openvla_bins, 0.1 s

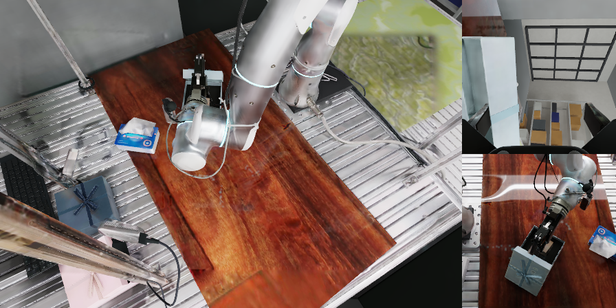R -107 -330 991, 3 -84 55, 3 -55 -84, 96. Camera 893, 3 -46 -89

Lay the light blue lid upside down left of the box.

128 127 123 133 129 128 255
